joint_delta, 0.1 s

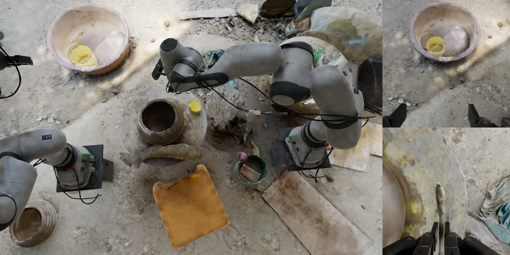R joints 67 45 -4 -78 4 122 -2, 327 45 418, -1 0 -100, 89 -46 -1, 14. L joints 9 -63 4 -162 -2 127 11, 349 671 704, 48 1 -88, 1 -100 0, 89. Camera -230 -1 1448, 30 -1 -95, -9 -100 -2

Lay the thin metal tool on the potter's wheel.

R497523501500502528500486
